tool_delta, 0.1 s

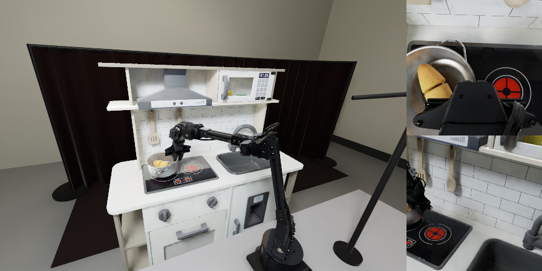R -93 338 603, -17 91 37, 92 0 40, 8. Camera 396, 1 37 93, 100 -3 0

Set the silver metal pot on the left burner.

R494498504500500501492
